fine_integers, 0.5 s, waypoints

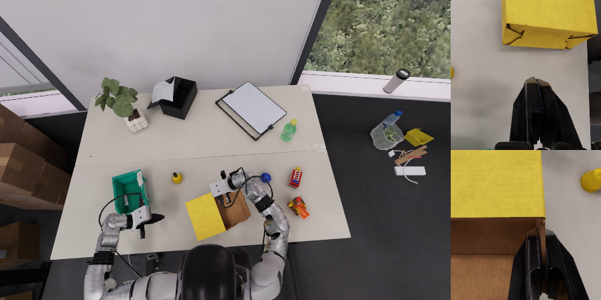R 310 9 112, -7 67 -74, 91 34 22, 2. L 213 204 125, 19 -76 -62, -97 -25 2, 0. Camera 69 -32 1002, 43 -1 -90, -2 -100 0
31043,893,11171,-13791,-21748,-7739,244,21261,20416,12499,19170,-14746,9181,0

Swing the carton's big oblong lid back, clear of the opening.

31156,3943,15919,-10689,-26141,-7069,0,23096,20099,16579,19167,-14187,9787,0
